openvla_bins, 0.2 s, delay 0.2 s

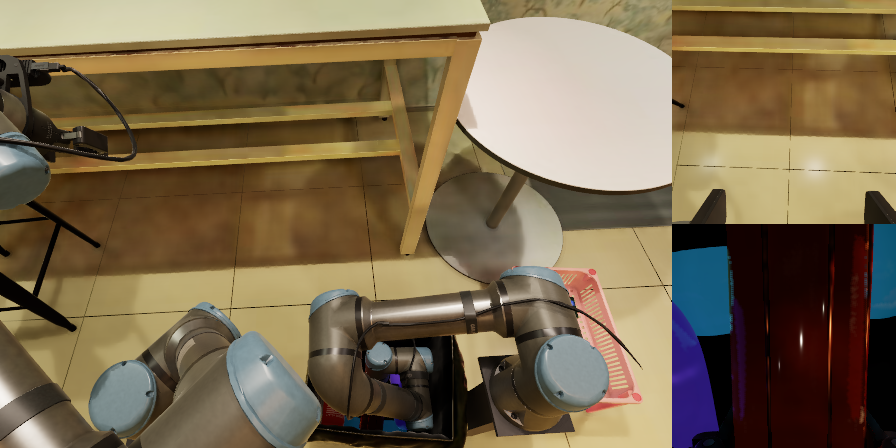R 136 591 1344, 3 71 70, -98 -13 17, 72. L -453 -121 692, -2 8 100, 100 -7 3, 87. Camera 1548, -2 -53 -85

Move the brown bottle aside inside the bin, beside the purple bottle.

132 109 100 116 139 111 94 128 128 128 128 128 128 254
